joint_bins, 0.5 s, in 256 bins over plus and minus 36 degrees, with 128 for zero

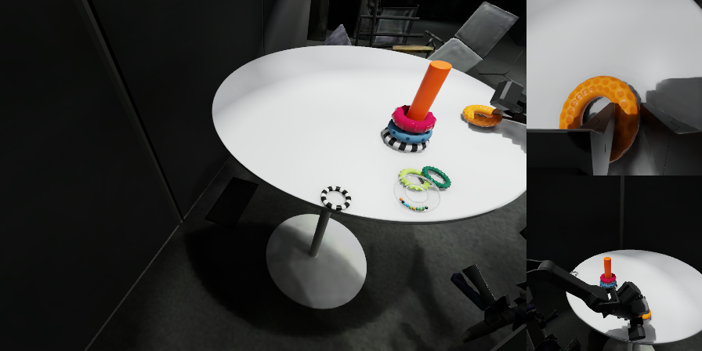R joints -31 137 92 3 -8 21, 531 -292 30, 70 -25 -66, -59 -72 -36, 20. Camera 275 527 407, 63 -29 -72, -43 -90 -1

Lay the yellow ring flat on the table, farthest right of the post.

128 125 127 127 128 128 106
